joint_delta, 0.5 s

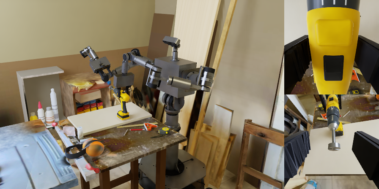R joints 149 -62 -51 -81 88 142 -25, 356 -309 301, -12 77 -63, 97 -3 -22, 60. L joints -24 100 -16 -50 -104 85 5, 345 -94 209, 0 -19 -98, -100 1 0, 53. Camera 1237 1479 870, -53 -78 -34, -83 56 0

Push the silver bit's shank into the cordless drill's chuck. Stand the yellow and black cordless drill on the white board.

L506497504488505493491459
